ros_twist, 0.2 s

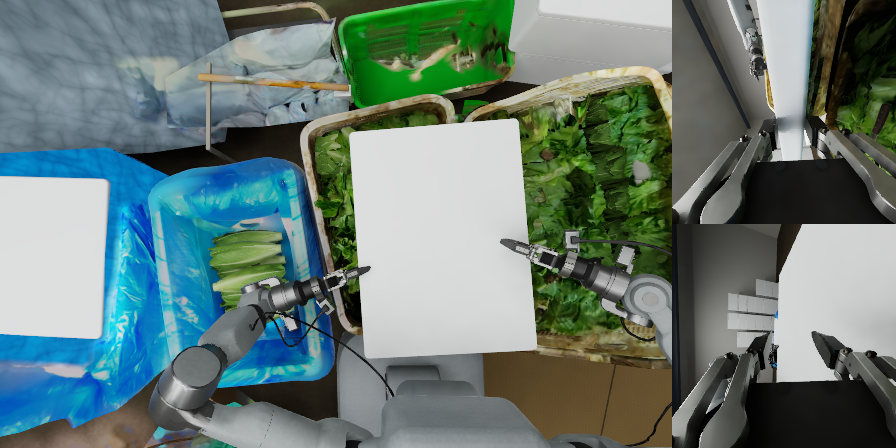R 423 -136 682, 35 89 -30, 6 -34 -94, 57. L 356 180 593, 36 -93 1, 0 -1 -100, 31. Camera 440 194 1684, 2 6 -100, 0 -100 -6

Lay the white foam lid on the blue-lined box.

right_twist: {linear: {x: 0.000, y: 0.000, z: 0.000}, angular: {x: 0.00, y: 0.00, z: 0.00}}
right_gripper: {position: 0.058}
left_twist: {linear: {x: -0.013, y: 0.141, z: -0.007}, angular: {x: 0.03, y: 0.03, z: 0.11}}
left_gripper: {position: 0.000}
